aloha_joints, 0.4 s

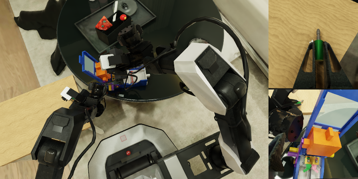R joints 22 131 -86 -3 36 -51, 458 -39 191, 32 78 -54, 94 -17 31, 100. L joints -38 159 -96 1 57 -59, 477 146 11, 68 54 -50, 60 -80 -5, 13. Camera 157 -33 742, 31 -13 -94, -39 -92 0
[-0.666, 2.774, -1.667, 0.023, 0.995, -1.037, 0.13, 0.387, 2.289, -1.503, -0.055, 0.637, -0.885, 0.99]

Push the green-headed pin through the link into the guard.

[-0.716, 2.519, -1.241, -0.227, 0.895, -1.019, 0.00, 0.331, 2.449, -1.786, 0.097, 0.772, -0.618, 1.00]
